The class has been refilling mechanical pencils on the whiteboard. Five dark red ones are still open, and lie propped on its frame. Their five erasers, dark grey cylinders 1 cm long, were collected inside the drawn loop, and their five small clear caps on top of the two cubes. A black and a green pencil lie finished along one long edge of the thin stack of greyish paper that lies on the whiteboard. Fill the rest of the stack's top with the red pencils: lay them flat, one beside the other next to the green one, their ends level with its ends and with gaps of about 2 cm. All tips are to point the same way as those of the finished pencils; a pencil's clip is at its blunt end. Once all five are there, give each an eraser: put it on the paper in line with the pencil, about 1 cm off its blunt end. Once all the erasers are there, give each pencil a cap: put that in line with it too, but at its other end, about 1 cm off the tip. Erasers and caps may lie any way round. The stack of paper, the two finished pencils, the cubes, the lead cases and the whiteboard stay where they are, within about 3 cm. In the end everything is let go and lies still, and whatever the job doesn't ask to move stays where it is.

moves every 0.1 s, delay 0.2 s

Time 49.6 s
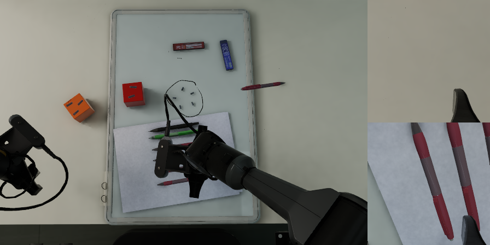C579 R507702265497600499516501599027 L411690260502600498575497434040

R526495530498525503500
R526495530498525503500
R526494531498525503500
R524494533498525503500
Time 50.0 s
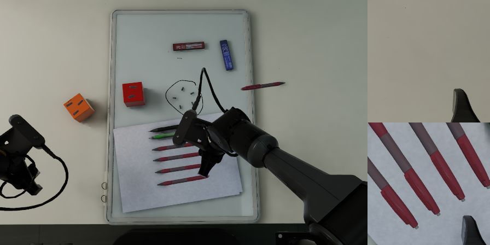C579 R516702275495600498544504590027 L411690260502600498575497434040

R524494534498526503500
R525496533497526503500
R525497532496525502500
R525497532496525502500
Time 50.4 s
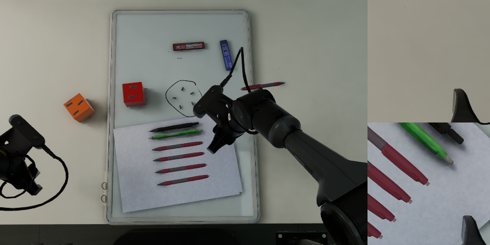C579 R525702285491600499567507573027 L411690260502600498575497434040

R525497532495525502500
R525497531495525503500
R525496531495525503500
R525496531495525503500
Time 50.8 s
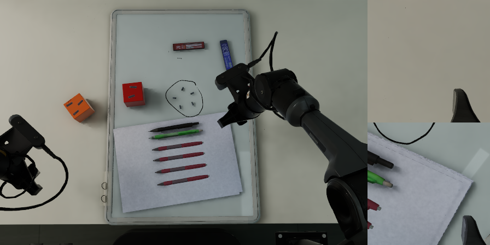C579 R534702296488599498585512551027 L411690260502600498575497434040

R526496532495525502500
R526497532495525502500
R524497529494524502500
R521496525495522502500
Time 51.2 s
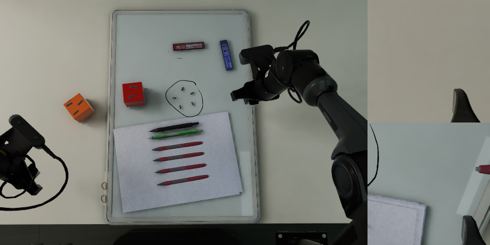C579 R542702306484599497596516524027 L411690260502600498575497434040

R514496518496517502500
R511496514496514502500
R509496512496513501500
R509496511496512501500
